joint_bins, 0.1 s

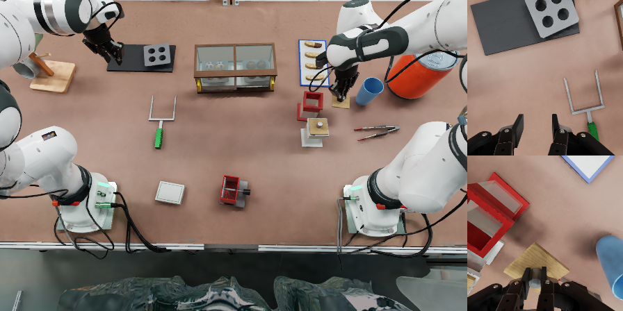R joints 64 -1 -46 -144 -7 123 -15, 353 -427 128, -28 -19 -94, 62 -78 -2, 18. L joints 34 -22 -49 -141 -19 123 14, 427 416 241, 0 0 -100, -25 -97 0, 41. Camera -234 -27 1034, 36 1 -93, 1 -100 -1

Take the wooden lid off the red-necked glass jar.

128 138 129 127 137 136 122 0 128 128 128 128 128 128 128 115
